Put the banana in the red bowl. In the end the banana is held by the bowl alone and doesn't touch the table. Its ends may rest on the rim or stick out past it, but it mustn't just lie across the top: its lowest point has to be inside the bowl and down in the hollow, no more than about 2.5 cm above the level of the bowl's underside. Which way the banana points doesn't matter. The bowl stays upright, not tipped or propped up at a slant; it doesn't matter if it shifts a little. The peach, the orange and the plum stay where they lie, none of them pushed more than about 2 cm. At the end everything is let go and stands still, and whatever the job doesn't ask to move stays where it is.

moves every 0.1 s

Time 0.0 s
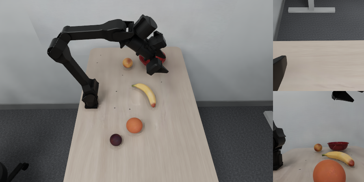C549 R531637403576565500501499400087

R497507503504503504500
R495514506508506507500
R492526510515512513500
R490534512519517518500
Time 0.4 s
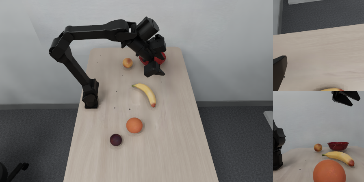C549 R529642406570572501493508401086

R489540513520521522500
R489540513519522522500
R489541512516524522493
R490541511514526523493
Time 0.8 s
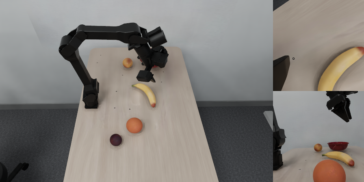C549 R524661411541591503452524415079

R490542511510527523495
R490542511509528523500
R491540510505528522495
R492539508503527521500
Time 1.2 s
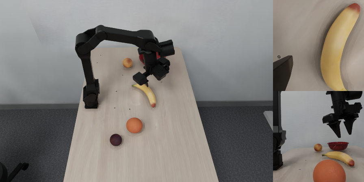C549 R520677415512599500419510442072

R494531506500521516500
R496525505500515512500
R499512502500508505500
R500504501500503501500
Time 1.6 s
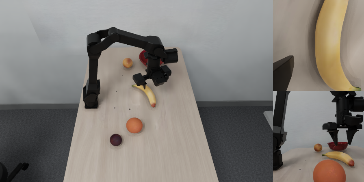C549 R518686417498600499409498458072

R500499500
hold
hold
R499512497
R498523495
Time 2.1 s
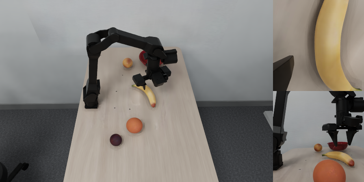C549 R518687417498600499409498458072

R498531496
R499532498500501501500
R499527499
R500521499
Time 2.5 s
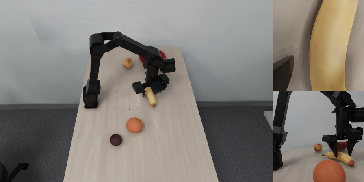C549 R517699416498600499409497459072

R500515499
R500512500
R500507500
R500502500
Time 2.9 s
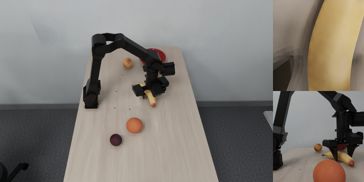C549 R517704415498600499409497459072

hold
hold
R500500500500500499460
R500500500500500499460
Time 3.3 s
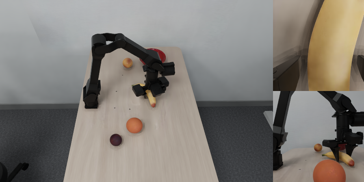C549 R517704415498600499409498459057

R500500500500500500460
R500500500500500500465
R500500500500500500469
R500500500500500500470
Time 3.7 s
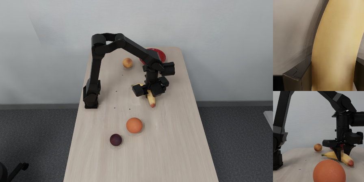C549 R517704415498600499409498459031

R500500500500500500470
R500491502
R500481504
R505469518502504498490
R507464532504508498490
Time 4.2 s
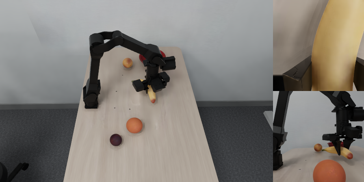C549 R518697418498600499408498460030

R510467546507514497490
R511473554510518497490
R512480558511519498490
R512483559512518499490
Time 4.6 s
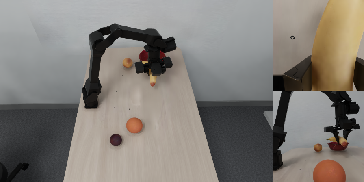C549 R523686441504599512401506485030

R512485560512518501490
R512486560512518502490
R511488561513517504490
R512490561513516506490
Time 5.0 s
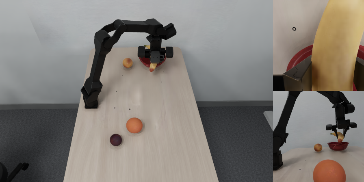C549 R527681466505596527401502511030

R512492559512515507490
R511493555511514508490
R508496542508510506490
R505498531505506505490
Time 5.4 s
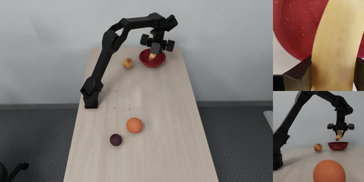C549 R530680486502592538404491527030

R503499515502502502490
R501499505
hold
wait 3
R500509501
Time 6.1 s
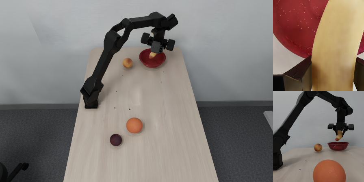C549 R530680488501592539405489529030

R499519502
R499524502
R499524501501500500490
R499520501
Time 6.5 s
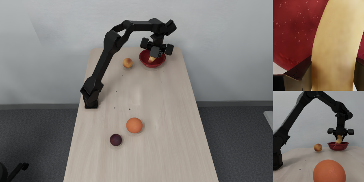C549 R530689488501592539405489528030

R500517501
R500511501
R500509500
R500505500
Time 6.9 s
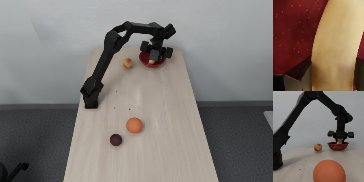C549 R530694488501592539405489528030

hold
hold
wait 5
R500500500500500500535
R500500500500500500535
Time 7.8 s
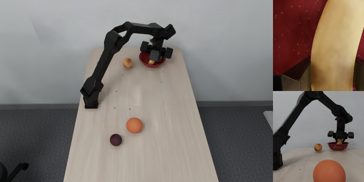C549 R530694488501592540405489528043

R500500500500500500532
R500500500500500500510
R500500500
hold
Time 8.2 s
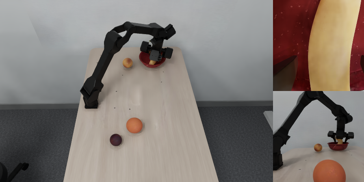C549 R530694488501592540405489528064

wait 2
R500490495
R499480491
R499463487
R499451485
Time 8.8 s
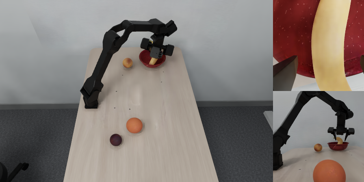C549 R530684485502592540405489529064

R498456490
R499467496
R500485500
R500495500
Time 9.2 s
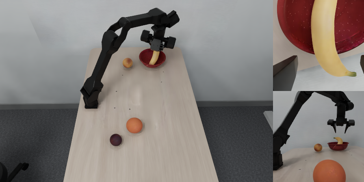C549 R530673483501592540405489528064

hold
hold
hold
hold
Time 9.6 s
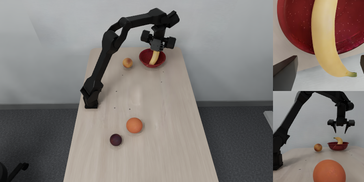C549 R530673483501592540405489528064

hold
hold
hold
hold
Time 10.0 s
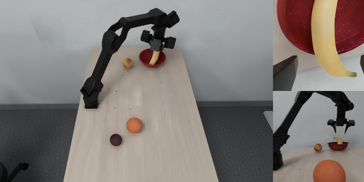C549 R530673483501592540405489528064

hold
hold
hold
hold
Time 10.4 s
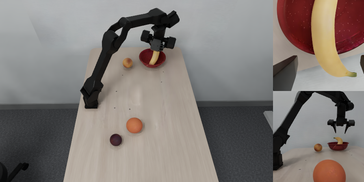C549 R530673483501592540405489528064

done
